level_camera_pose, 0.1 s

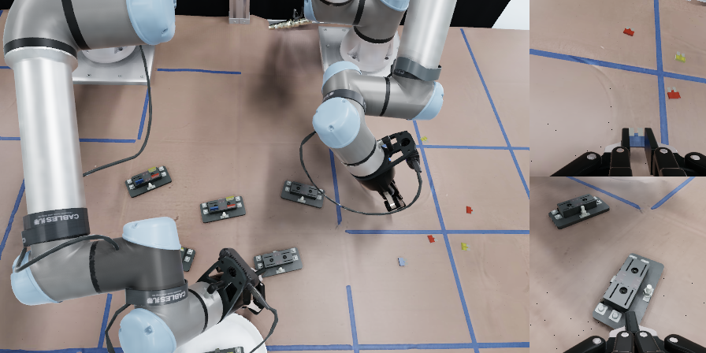R 35 778 219, 55 68 49, 66 0 -75, 0. L 340 742 376, 63 77 -11, 8 -20 -98, 16. Camera 798, 5 86 50, 100 -6 0
R509694305555568549566500425000 L585685344563577489508480402016

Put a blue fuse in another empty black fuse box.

L584683343558580485519469407000
